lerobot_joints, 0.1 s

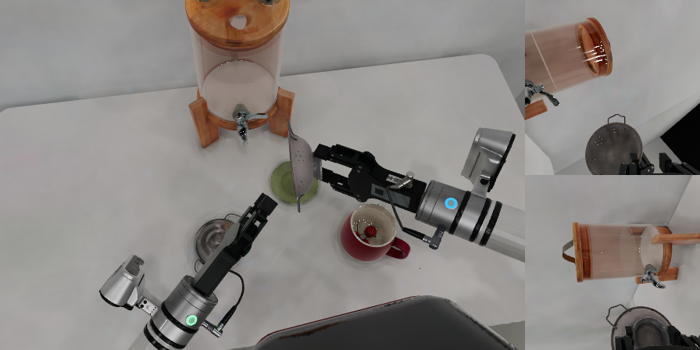R joints -12 95 -112 -104 116 29 5, 357 -99 234, 66 72 -23, -21 -12 -97, 48. L joints -4 -109 145 59 -13 65 -75, 312 2 247, 58 -76 29, -48 -4 87, 30. Camera 111 50 772, 42 -10 -90, -22 -97 0
{"right_j1.pos": -12.4, "right_j2.pos": 94.6, "right_j3.pos": -111.8, "right_j4.pos": -104.1, "right_j5.pos": 116.1, "right_j6.pos": 28.9, "right_j7.pos": 5.3, "right_grip.pos": 77, "left_j1.pos": -4.2, "left_j2.pos": -109.5, "left_j3.pos": 145.1, "left_j4.pos": 59.2, "left_j5.pos": -12.9, "left_j6.pos": 65.2, "left_j7.pos": -74.8, "left_grip.pos": 49}

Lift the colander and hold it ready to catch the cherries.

{"right_j1.pos": -12.5, "right_j2.pos": 94.3, "right_j3.pos": -111.9, "right_j4.pos": -104.4, "right_j5.pos": 115.9, "right_j6.pos": 28.8, "right_j7.pos": 5.3, "right_grip.pos": 7, "left_j1.pos": -4.2, "left_j2.pos": -109.4, "left_j3.pos": 145.1, "left_j4.pos": 59.3, "left_j5.pos": -12.9, "left_j6.pos": 65.2, "left_j7.pos": -74.9, "left_grip.pos": 48}
